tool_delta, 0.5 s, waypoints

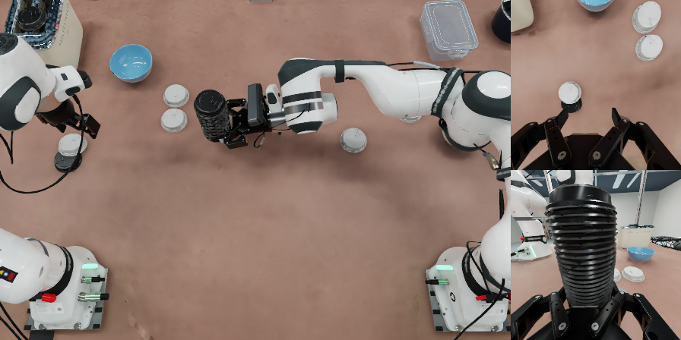R -135 953 507, -97 26 -1, -1 1 100, 84. L -491 897 459, -1 100 -1, 98 1 -22, 89. Camera 1034, -1 93 36, 100 1 0

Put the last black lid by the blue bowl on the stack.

R500500500500500500489 L464417559499502503500
